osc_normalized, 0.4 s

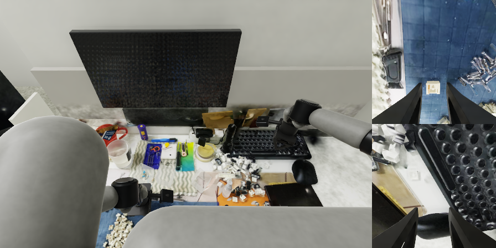R 500 -299 120, 1 0 -100, 89 -46 1, 34. L 286 216 22, -2 -1 -100, -100 -6 2, 27. Base. Camera 63 62 715, 68 1 -74, 1 -100 0

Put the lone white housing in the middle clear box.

[0.000, 0.000, 0.000, 0.000, 0.000, 0.000, 0.21, -0.004, -0.002, -0.023, 0.003, 0.002, 0.001, 0.38, 0.000, 0.000, 0.000]
